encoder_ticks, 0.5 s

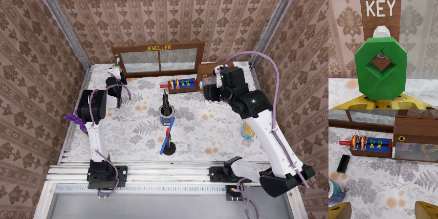R joints 25 65 84 -60 10 9, 286 -199 339, 74 17 -65, 22 -98 0, 55. L joints -5 127 64 63 -5 0, 584 301 130, 100 5 -2, 5 -100 1, 9. Camera -172 -22 947, 50 4 -86, 2 -100 -4
2327,2790,3008,1367,2161,2145,55,1995,3498,2775,2764,1997,2047,9

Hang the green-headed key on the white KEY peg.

2327,2790,3008,1367,2161,2145,56,1995,3510,2798,2752,1993,2047,0
